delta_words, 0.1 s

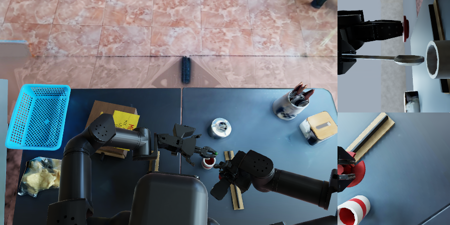R 252 1132 196, -1 100 -1, -79 0 62, 14. L 192 1051 274, 97 9 -24, 25 -5 97, 5. Camera 1257, 1 92 40, 100 -1 0

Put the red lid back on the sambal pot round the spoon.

R right 0 tipaway 0 close 14 L down 2 away 2 tipnear 2 cw 1 tipright 3 close 5
